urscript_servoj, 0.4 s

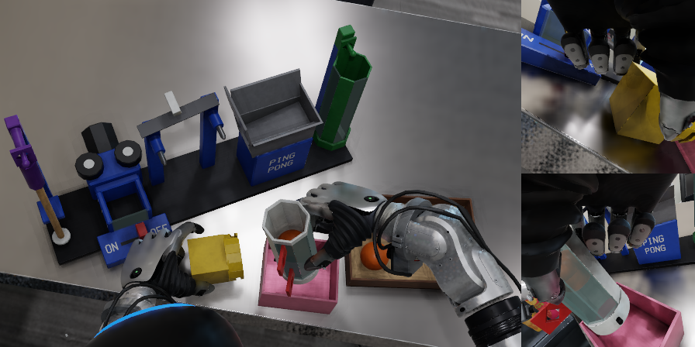R joints 6 -66 -21 -14 12 -18 41, 225 -193 139, -26 73 -63, -97 -22 13, 46, tips 8 -74 140, 8 -138 138, 15 -88 86, 26 -93 78, 38 -100 70. L joints -28 11 -36 -12 47 30 -16, 278 -84 32, -12 -77 -63, 99 -17 1, 66, tips -3 64 132, -3 153 131, 11 95 81, 26 99 78, 41 103 69. Camera 2 12 865, 40 -24 -89, -34 -94 9
servoj([0.1076, -1.1538, -0.3580, -0.2481, 0.2088, -0.3070, 0.7190]) # right
rq_move(123) # right
set_thumb([0.008, -0.074, 0.140]) # right
set_index([0.008, -0.138, 0.138]) # right
set_middle([0.015, -0.088, 0.086]) # right
set_ring([0.026, -0.093, 0.078]) # right
set_little([0.038, -0.100, 0.070]) # right
servoj([-0.4874, 0.1912, -0.6276, -0.2008, 0.8217, 0.5154, -0.2873]) # left
rq_move(71) # left
set_thumb([-0.003, 0.064, 0.132]) # left
set_index([-0.003, 0.153, 0.131]) # left
set_middle([0.011, 0.095, 0.081]) # left
set_ring([0.026, 0.099, 0.078]) # left
set_little([0.041, 0.103, 0.069]) # left

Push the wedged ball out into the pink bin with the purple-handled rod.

servoj([0.1105, -1.1540, -0.3670, -0.2509, 0.2042, -0.3018, 0.7141]) # right
rq_move(255) # right
set_thumb([0.008, -0.073, 0.140]) # right
servoj([-0.3182, 0.2566, -0.5368, -0.5459, 0.8224, 0.5917, -0.3436]) # left
rq_move(77) # left
set_thumb([-0.002, 0.065, 0.132]) # left
set_index([-0.002, 0.152, 0.131]) # left
